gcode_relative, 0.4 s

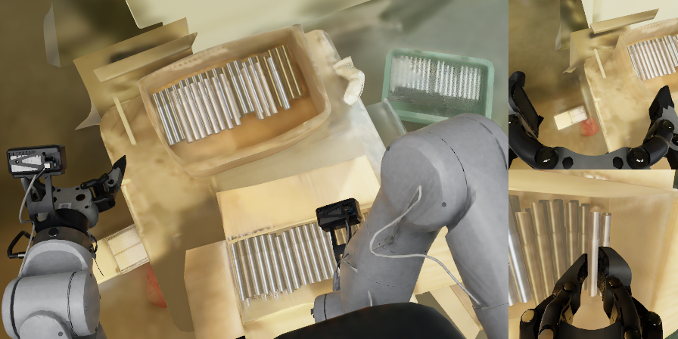R 230 -193 41, 37 -39 -84, 0 -91 42, 10. L 457 233 245, 81 -15 -56, -16 -99 2, 121. Camera 227 28 1170, 16 -4 -99, -26 -97 0

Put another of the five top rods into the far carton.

T1 G91 G1 X-1.8 Y6.0 Z19.8 A0.6 B0.8 C-0.2 S0.0
